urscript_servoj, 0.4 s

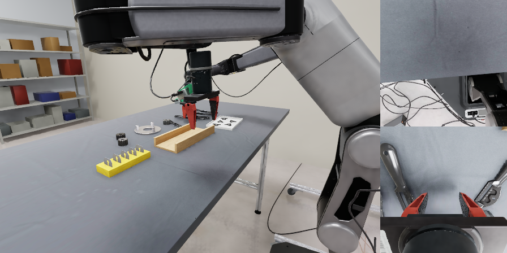R joints 26 148 -106 -11 -74 41, 540 -276 43, 5 6 -100, -3 100 6, 55. L joints -35 128 -18 5 88 -101, 179 223 184, -8 -5 -100, -16 -98 7, 98. Camera -85 760 353, 48 -82 -30, -86 -51 0
servoj([0.4502, 2.5803, -1.8439, -0.1834, -1.2959, 0.7223]) # right
rq_move(112) # right
servoj([-0.6083, 2.2337, -0.3154, 0.0846, 1.5293, -1.7586]) # left
rq_move(0) # left

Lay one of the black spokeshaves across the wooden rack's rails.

servoj([0.4560, 2.6253, -1.8217, -0.2159, -1.3088, 0.9400]) # right
rq_move(114) # right
